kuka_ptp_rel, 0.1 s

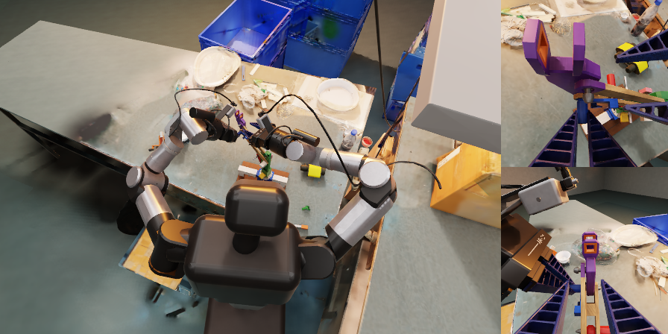R joints -125 -69 112 -114 -166 -11 -139, 505 33 338, 60 75 -27, 78 -62 1, 43. L joints -67 52 -21 -100 74 82 74, 507 77 281, 48 -52 -71, -62 -77 14, 14. Camera -172 -22 1221, 49 3 -87, 8 -100 1

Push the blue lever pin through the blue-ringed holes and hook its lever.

R: PTP_REL {A1 3.20, A2 -3.75, A3 -2.53, A4 -2.56, A5 2.91, A6 -0.07, A7 0.05}
R: GRIP(44.3)
L: PTP_REL {A1 -0.70, A2 0.20, A3 -1.40, A4 -2.22, A5 -2.67, A6 0.51, A7 -0.94}
L: GRIP(0.0)
